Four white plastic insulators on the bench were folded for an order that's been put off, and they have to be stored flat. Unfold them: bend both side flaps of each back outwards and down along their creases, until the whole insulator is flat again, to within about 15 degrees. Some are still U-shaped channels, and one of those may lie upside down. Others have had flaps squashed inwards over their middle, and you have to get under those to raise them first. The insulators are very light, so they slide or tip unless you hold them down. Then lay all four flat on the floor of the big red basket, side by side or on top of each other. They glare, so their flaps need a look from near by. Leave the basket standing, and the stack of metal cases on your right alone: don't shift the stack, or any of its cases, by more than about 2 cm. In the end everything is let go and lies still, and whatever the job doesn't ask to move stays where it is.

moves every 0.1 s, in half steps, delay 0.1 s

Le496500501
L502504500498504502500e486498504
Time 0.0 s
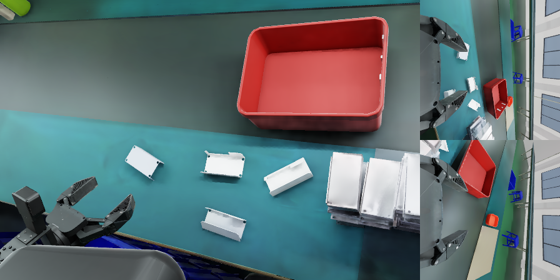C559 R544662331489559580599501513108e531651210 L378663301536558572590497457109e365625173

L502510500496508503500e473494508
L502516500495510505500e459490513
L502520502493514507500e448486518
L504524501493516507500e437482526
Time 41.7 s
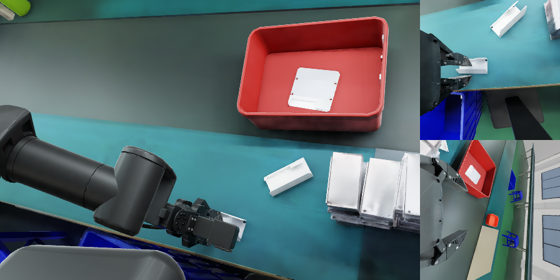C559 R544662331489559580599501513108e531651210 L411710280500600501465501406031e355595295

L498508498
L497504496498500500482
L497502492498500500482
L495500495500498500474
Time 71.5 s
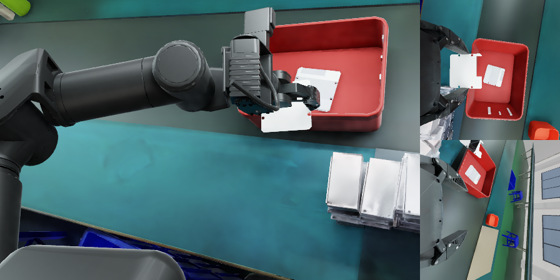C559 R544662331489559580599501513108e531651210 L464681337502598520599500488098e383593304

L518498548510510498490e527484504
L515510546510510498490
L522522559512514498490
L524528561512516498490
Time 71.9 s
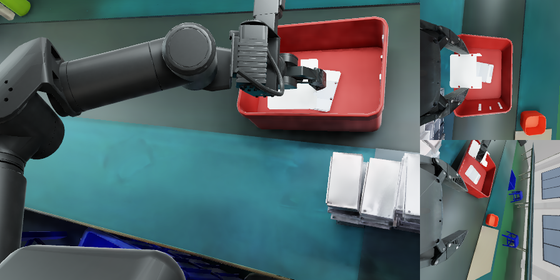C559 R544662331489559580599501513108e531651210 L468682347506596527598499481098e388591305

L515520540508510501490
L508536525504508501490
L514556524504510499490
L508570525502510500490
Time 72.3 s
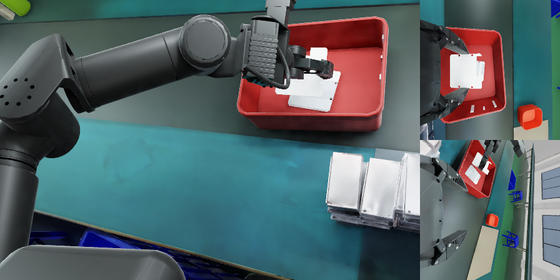C559 R544662331489559580599501513108e531651210 L471689356509594532596500472098e396594304

L506548515502506500490
L501544508500504502490e517534491
L505546503e518538489
L506548497498502498490
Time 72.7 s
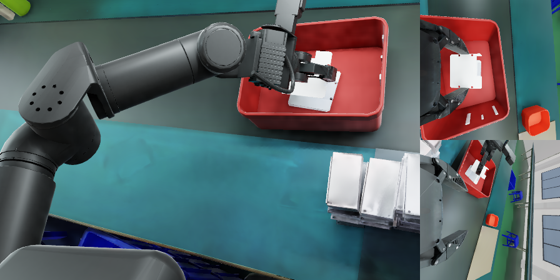C559 R544662331489559580599501513108e531651210 L472699359510594533595501468098e401599303

L506538499500504498490
L502532500
L502526500
L502522500500502500490
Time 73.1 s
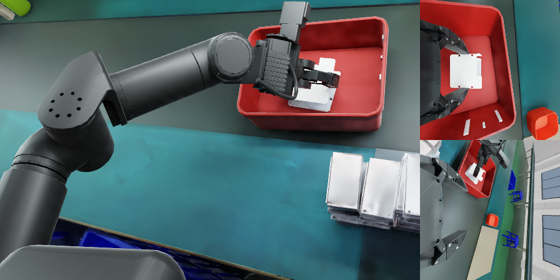C559 R544662331489559580599501513108e531651210 L472706360512594532594500466098e403603301

L502514498
L501512496
L504510497
L504512497e505520493
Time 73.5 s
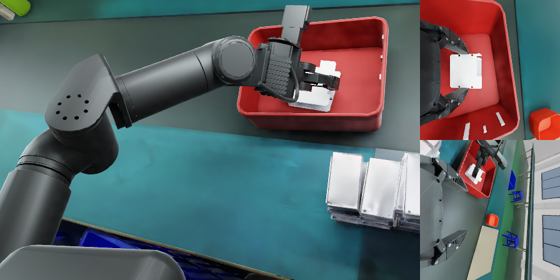C559 R544662331489559580599501513108e531651210 L472708359512594532594500466098e404605301

L502512500e505522491
L503514495
L500510498
L504506497498502500514
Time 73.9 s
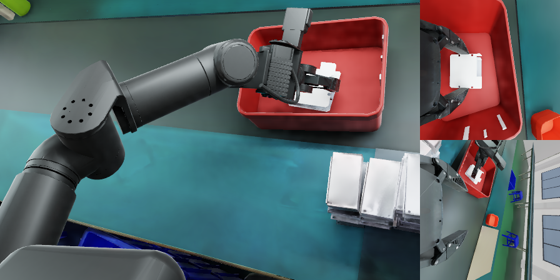C559 R544662331489559580599501513108e531651210 L472710360512594532594500466098e405608300

L504502497500502500511
L504500499500500500509
L502500498500500500505
hold
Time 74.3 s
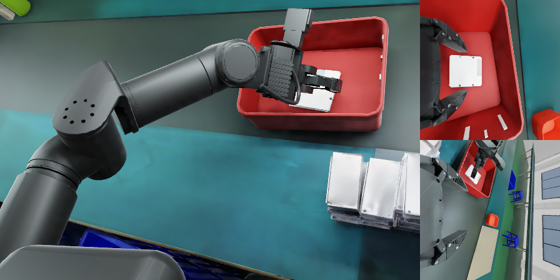C559 R544662331489559580599501513108e531651210 L472710359512594532594500465109e405608300

hold
hold
hold
L499478496
L497456492
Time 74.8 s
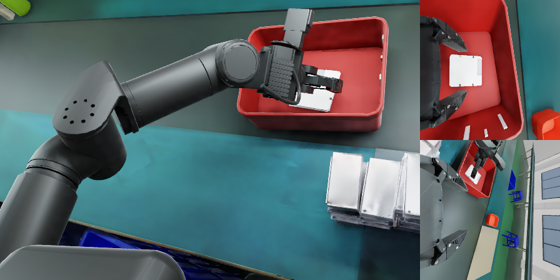C559 R544662331489559580599501513108e531651210 L472709358511594532594501465109e403606300

L499418492
L498394488
L500384488
L500384486
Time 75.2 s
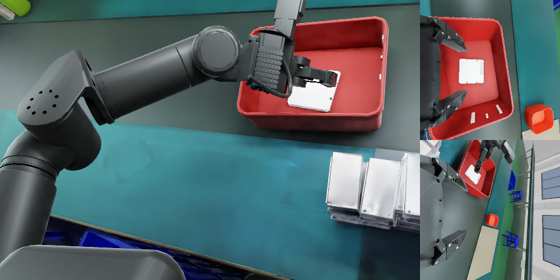C559 R544662331489559580599501513108e531651210 L471691356511594532594501466109e395600303

L501430494
L504474501
hold
hold
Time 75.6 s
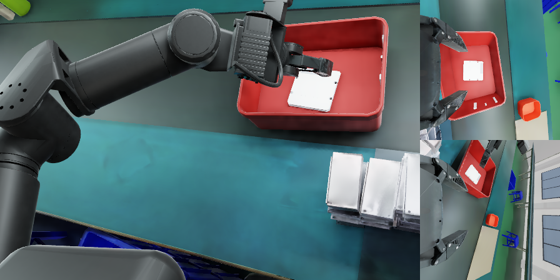C559 R544662331489559580599501513108e531651210 L471682355512594532594500465109e391595304

hold
hold
hold
hold
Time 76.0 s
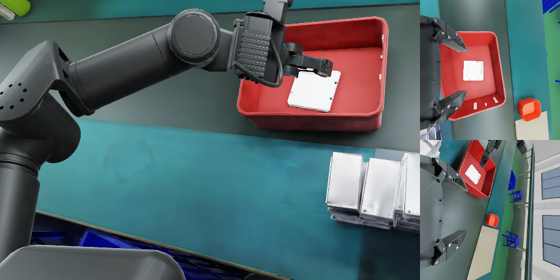C559 R544662331489559580599501513108e531651210 L471682355512594532594500465109e391595304

hold
hold
hold
hold
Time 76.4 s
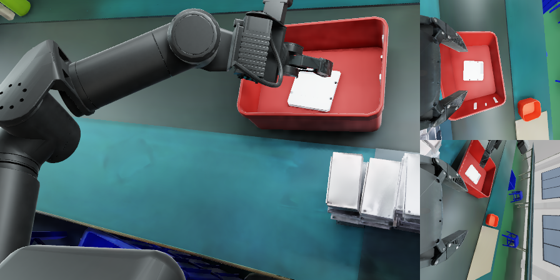C559 R544662331489559580599501513108e531651210 L471682355512594532594500465109e391595304

hold
hold
hold
hold
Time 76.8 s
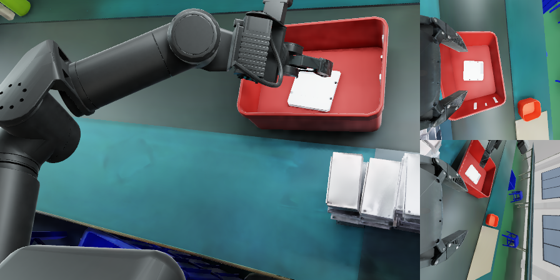C559 R544662331489559580599501513108e531651210 L471682355512594532594500465109e391595304

done
